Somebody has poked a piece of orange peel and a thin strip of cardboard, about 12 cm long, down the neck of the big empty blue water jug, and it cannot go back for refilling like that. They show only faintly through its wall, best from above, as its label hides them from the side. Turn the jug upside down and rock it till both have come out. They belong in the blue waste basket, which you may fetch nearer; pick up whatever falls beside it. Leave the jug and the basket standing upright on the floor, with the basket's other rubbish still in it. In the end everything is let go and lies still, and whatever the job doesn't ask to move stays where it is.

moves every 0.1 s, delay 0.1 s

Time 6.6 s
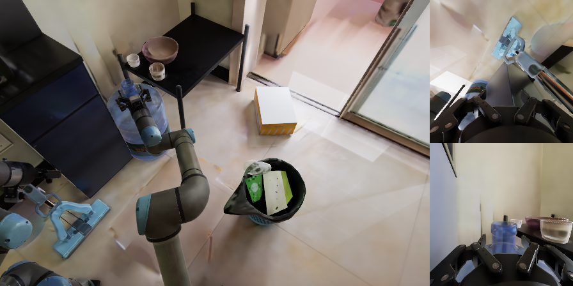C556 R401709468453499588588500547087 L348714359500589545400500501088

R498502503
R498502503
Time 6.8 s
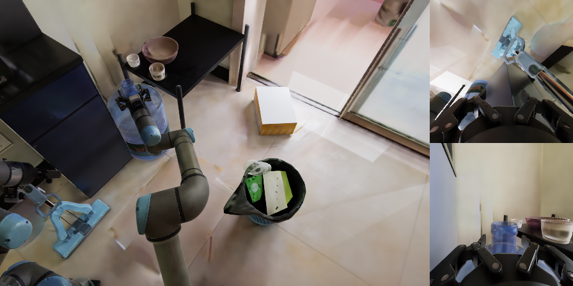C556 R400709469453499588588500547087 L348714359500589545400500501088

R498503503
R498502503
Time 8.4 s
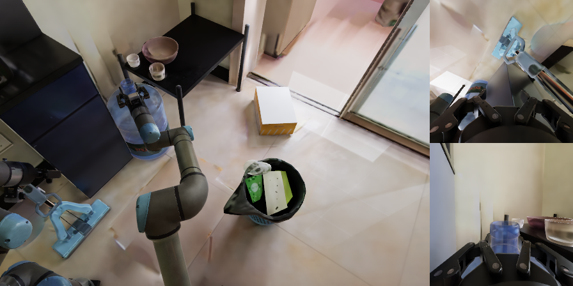C556 R399710471453500588588499547066 L348714359500589545400500501088

hold
hold
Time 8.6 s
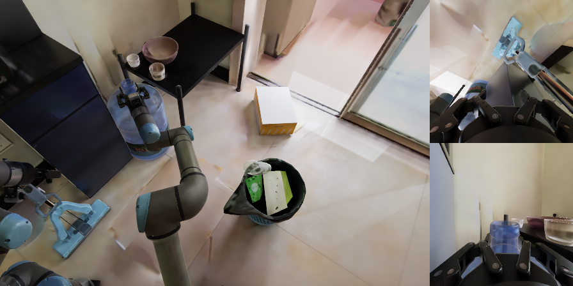C556 R399710471452500588588500548066 L348714359500589545400500501088

hold
hold
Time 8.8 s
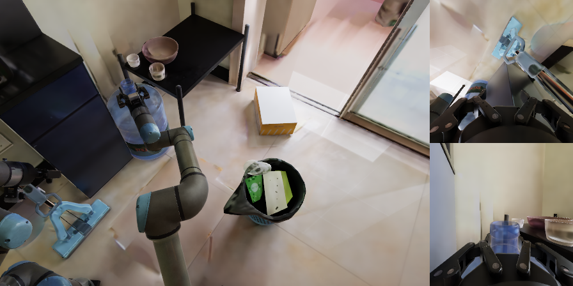C556 R398710471452500588588500548066 L348714359500589545400500501088

R501498500
R501497500
R501494500
R500492499
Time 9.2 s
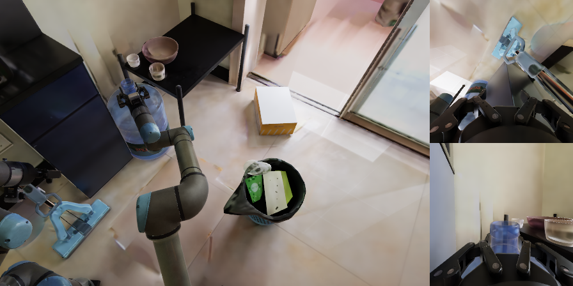C556 R399710471452500588588499548066 L348714359500589545400500501088

R502492499
R504493498
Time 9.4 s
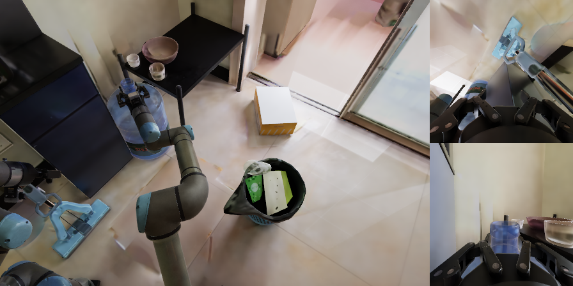C556 R399709471452500588588499548066 L348714359500589545400500501088

R507495498500499501490
R508496496
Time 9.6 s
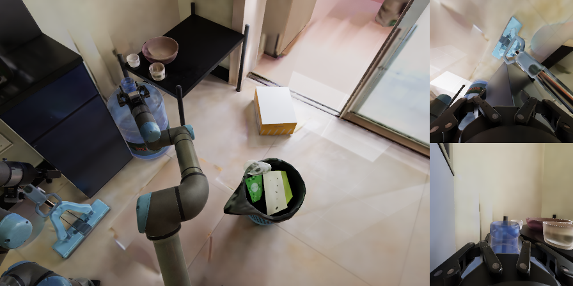C556 R400708471452500588588499548066 L348714359500589545400500501088

R511497495500498501490
R512498493
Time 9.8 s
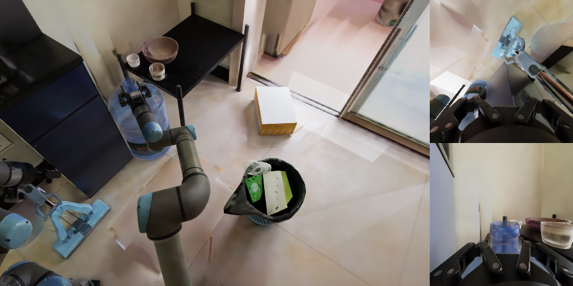C556 R401707471452500588588500548066 L348714359500589545400500501088

R513498492500498500490
R512498491500498500490
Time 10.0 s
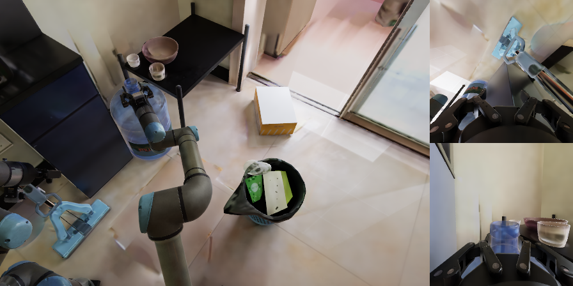C556 R404707469451500587587500549066 L348714359500589545400500501088

R510498492
R509498491500498500490
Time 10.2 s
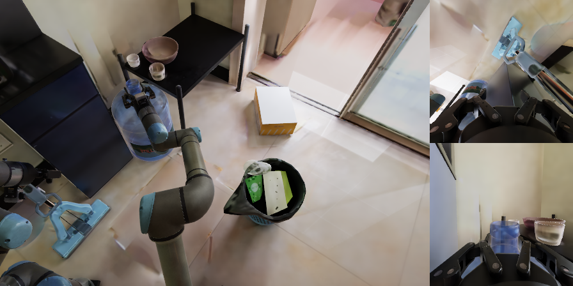C556 R406707468450500587587500550066 L348714359500589545400500501088

R509497489
R509497490500498500490
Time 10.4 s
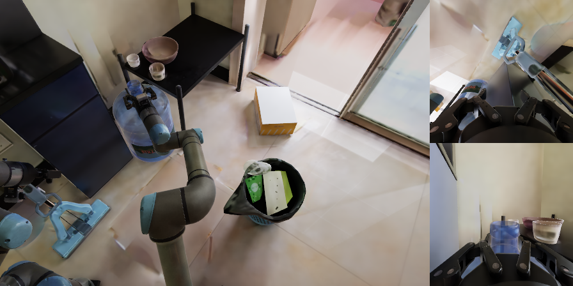C556 R408707466449501586586500551066 L348714359500589545400500501088

R508496490501498500490
R508496489501497500490
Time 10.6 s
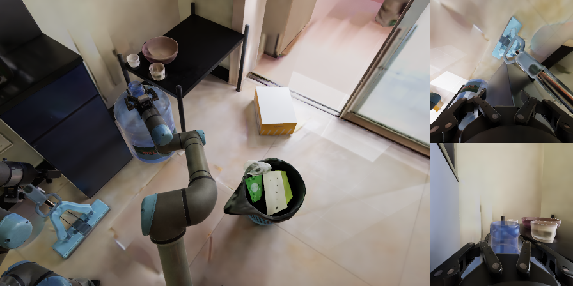C556 R409707465448501586586500552066 L348714359500589545400500501088

R507496489
R506497488
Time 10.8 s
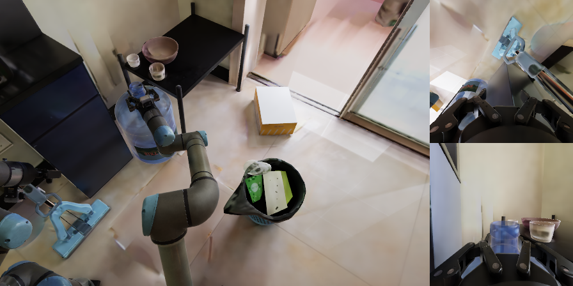C556 R411706463447500585585500553066 L348714359500589545400500501088

R506496487500498500490
R505496487
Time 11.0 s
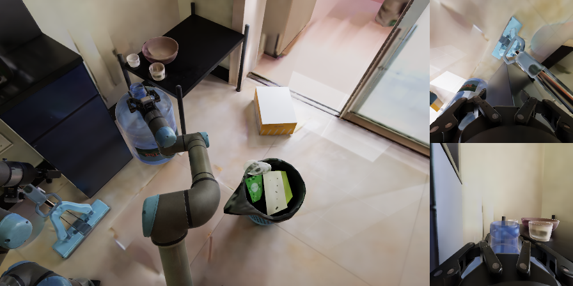C556 R412706461446500584584500554066 L348714359500589545400500501088

R505495488
R504495487500498501490
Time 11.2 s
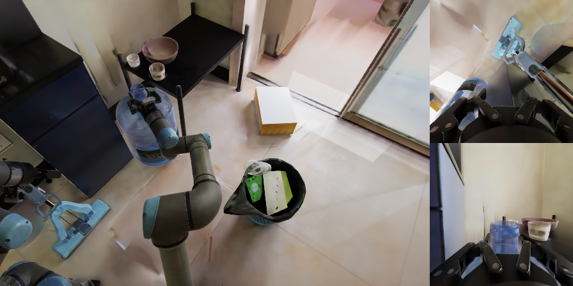C556 R413705458445501584584500555066 L348714359500589545400500501088

R504495487
R503494487
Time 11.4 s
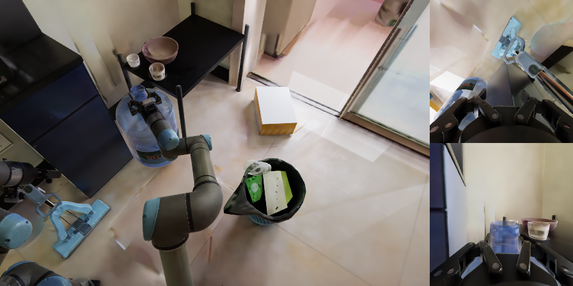C556 R414705456444501583583500556066 L348714359500589545400500501088

R502494486500498500490
R503493486
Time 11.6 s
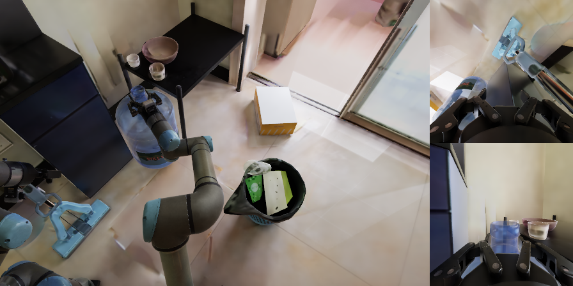C556 R414704454444500583583500556066 L348714359500589545400500501088

R503493486
R503493486501498500490
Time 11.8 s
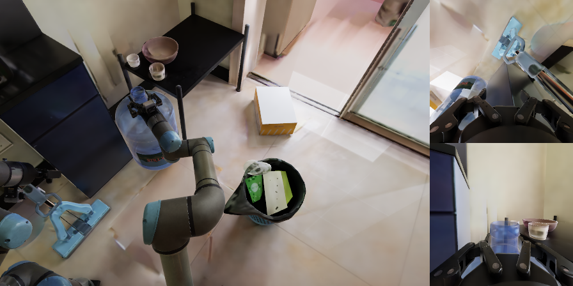C556 R415703451443501582582500557066 L348714359500589545400500501088

R502493487
R503492487
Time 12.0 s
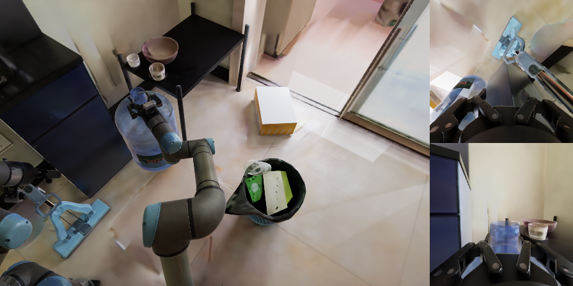C556 R415702449442500581581500558066 L348714359500589545400500501087

R502490487500498501490
R503488486
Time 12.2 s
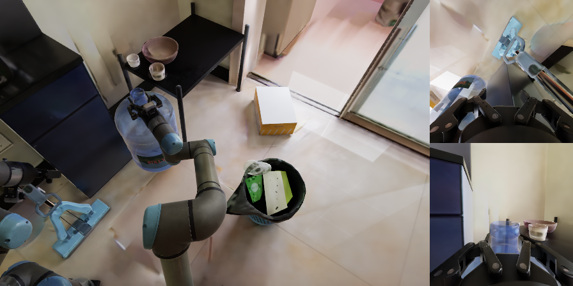C556 R416700447441500581581500559066 L348714359500589545400500501087

R502492491
R502493491501499500490
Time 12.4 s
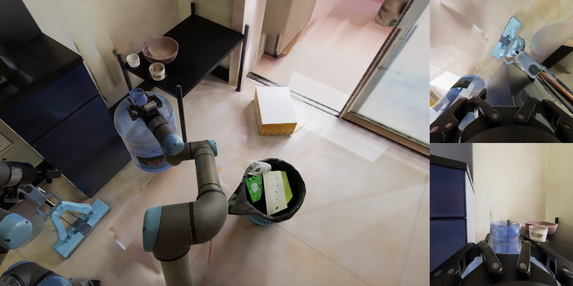C556 R416698444440500580580500560066 L348714359500589545400500501087

R502492491501498501490
R502489487
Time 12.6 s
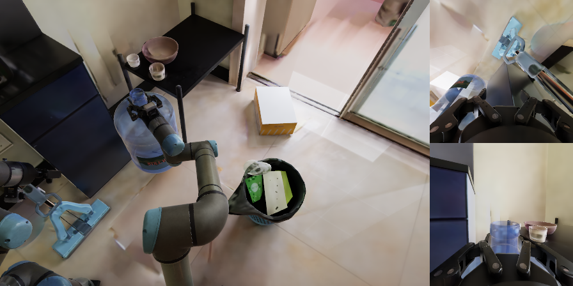C556 R417697443440499580580500560066 L348714359500589545400500501087

R502492491501499501490
R502492490502499501490
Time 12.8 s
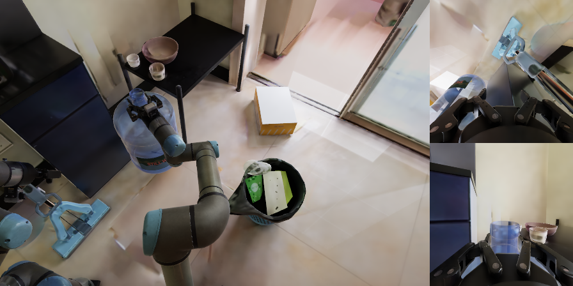C556 R417695441439499579579500561066 L348714359500589545400500501087

R502491490
R503489487501498501490
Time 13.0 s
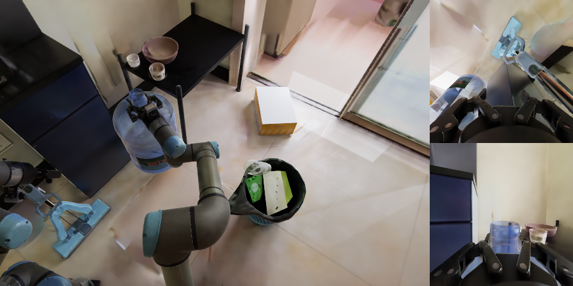C556 R418694440439497579579500561066 L348714359500589545400500501087

R502492491
R502493491501498501490
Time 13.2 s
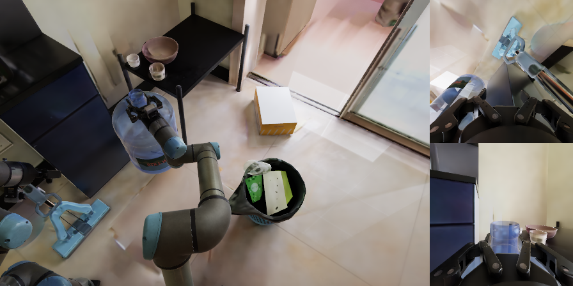C556 R418692437438497578578500562066 L348714359500589545400500501087

R502492490
R503489487501498501490
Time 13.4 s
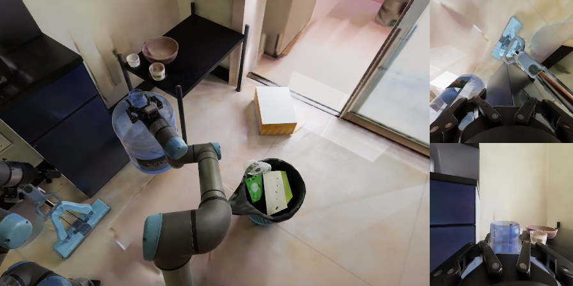C556 R418691436437496578578500563066 L348714359500589545400500501087

R502492490
R501493491501499501490
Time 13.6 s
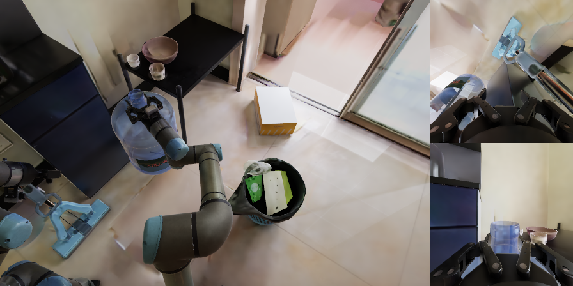C556 R419689434437495577577500563066 L348714359500589545400500501087

R502492490501499501490
R503489487501498502490
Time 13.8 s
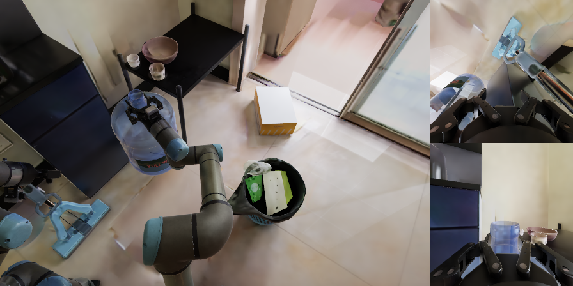C556 R419688433436495577577500564066 L348714359500589545400500501087

R502492490
R502492490
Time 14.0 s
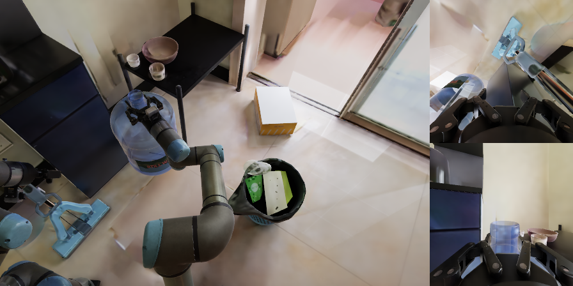C556 R420686430435494576576500565066 L348714359500589545400500501087

R502491490501499501490
R503489487502498501490
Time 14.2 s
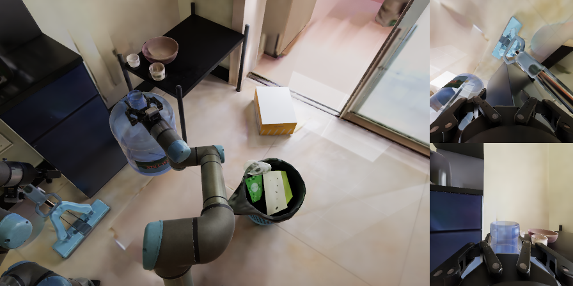C556 R420685429435493576576500565066 L348714359500589545400500501087

R502493491
R502493491
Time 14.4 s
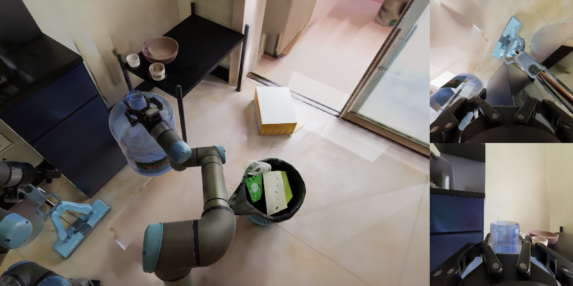C556 R421683427434492575575500566066 L348714359500589545400500501087

R502492490501499501490
R503489487
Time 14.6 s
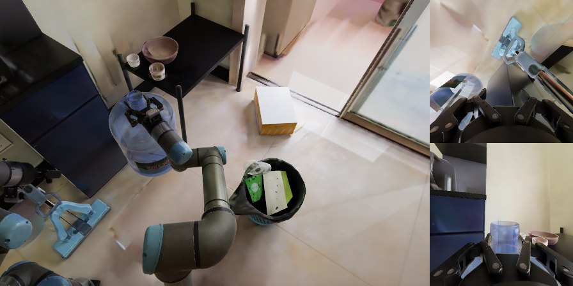C556 R421682425434491575575500566066 L348714359500589545400500501087

R502492491501498501490
R502492490
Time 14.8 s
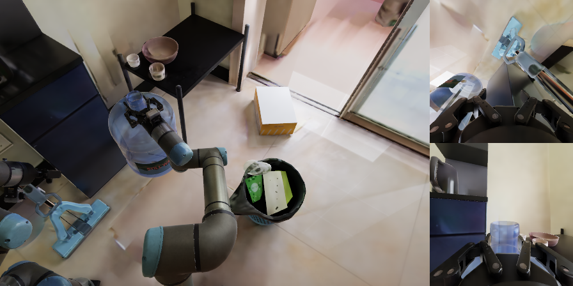C556 R422680423434490574575500567066 L348714359500589545400500501087

R502492490501498501490
R503490487
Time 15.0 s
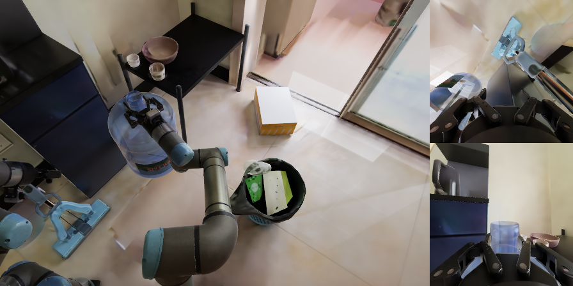C556 R422679422433490573574500567066 L348714359500589545400500501087

R502493491501499502490
R502493491
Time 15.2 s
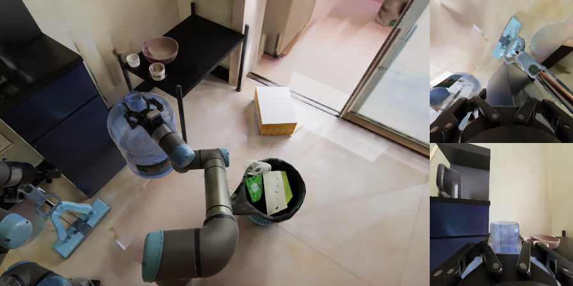C556 R423677420432489573573499568066 L348714359500589545400500501087

R503492490501498501490
R504490488
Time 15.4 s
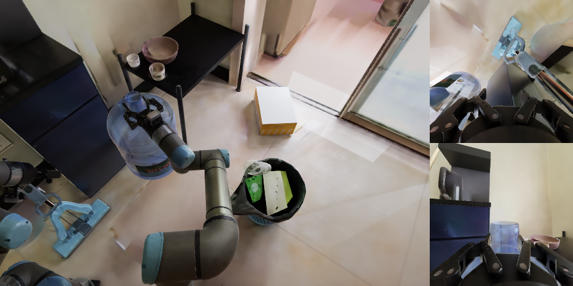C556 R423676418432488573573500568066 L348714359500589545400500501087

R503493491501498501490
R501494493
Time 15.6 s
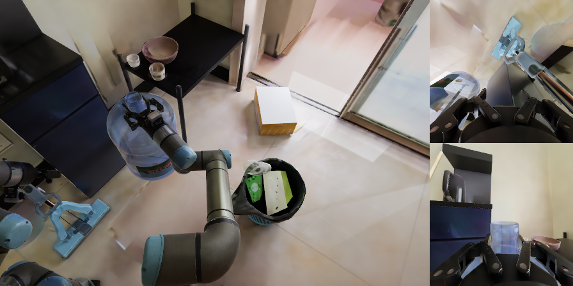C556 R424674416431487572572499569066 L348714359500589545400500501087

R501496494
R501498496
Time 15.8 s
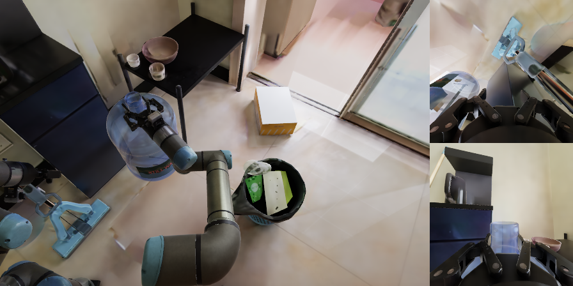C556 R424673415431486571572500569066 L348714359500589545400500501087

R500499497
hold
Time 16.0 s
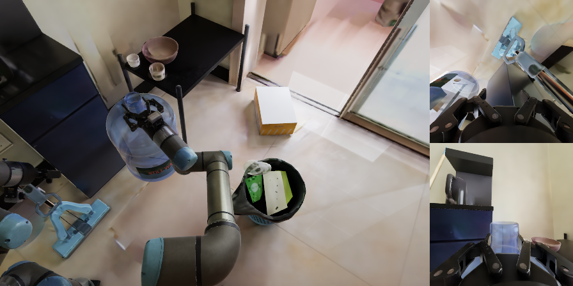C556 R424672414431486571572500569066 L348714359500589545400500501087

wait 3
R501500500
R505501501498500502490
R512502503496501504490
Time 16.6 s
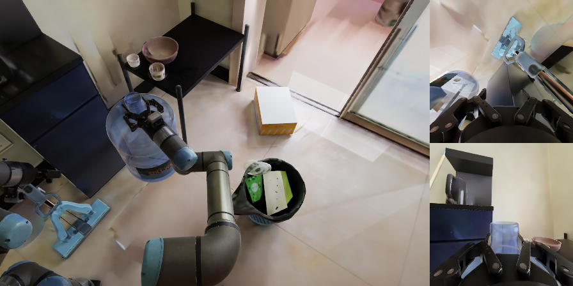C556 R424672414431487571572500570066 L348714359500589545400500501087

R519503505494502506490
R526503507493503507490
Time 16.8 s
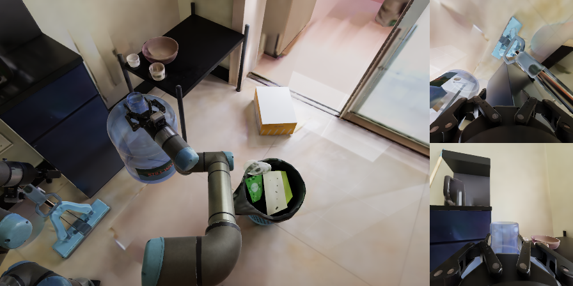C556 R427673415432487572572504569066 L348714359500589545400500501087

R531504508492504509490
R537505508490505511490
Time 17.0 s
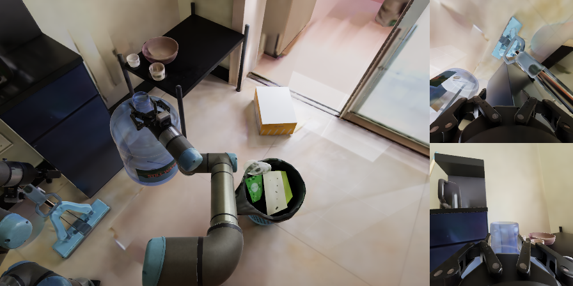C556 R432673416434487574573511567066 L348714359500589545400500501087

R542506508489506513490
R548507508487507515490
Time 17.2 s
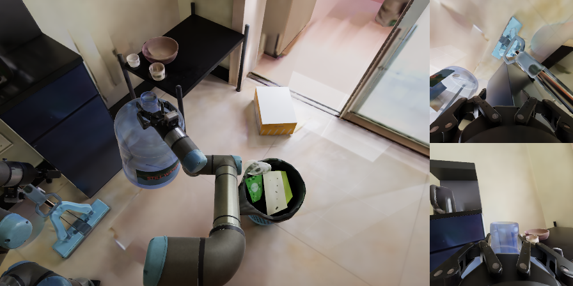C556 R438674417438487577574521564066 L348714359500589545400500501087

R551507507487507517490
R555508506486508519490
